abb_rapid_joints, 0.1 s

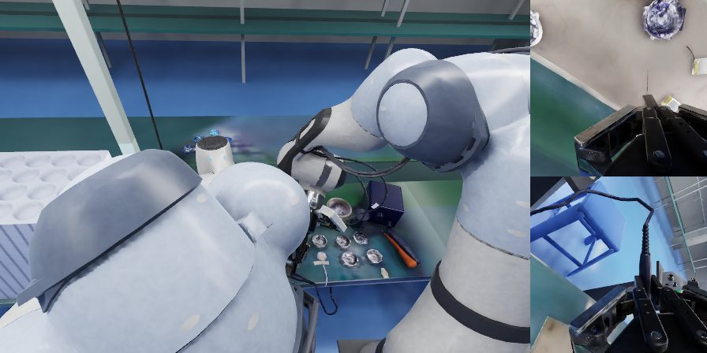R joints 18 21 -1 -135 34 94 -53, 213 -86 92, -86 31 -41, -22 49 84, 16. L joints 68 -44 -103 -145 -67 135 -22, 389 108 42, 3 1 -100, -64 77 -1, 1. Camera -87 10 742, 71 -4 -70, -2 -100 4
T_ROB_R: MoveAbsJ [18.0,21.3,-0.8,-134.7,33.5,94.5,-53.0], vmax, fine, tool0;
T_ROB_R: g_MoveTo 15.6;
T_ROB_L: MoveAbsJ [68.0,-43.7,-102.9,-145.2,-67.3,135.0,-21.5], vmax, fine, tool0;
T_ROB_L: g_MoveTo 1.1;

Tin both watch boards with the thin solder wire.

T_ROB_R: g_MoveTo 0.0;
T_ROB_L: MoveAbsJ [62.8,-39.2,-102.3,-149.7,-72.5,143.4,-5.8], vmax, fine, tool0;
T_ROB_L: g_MoveTo 0.0;
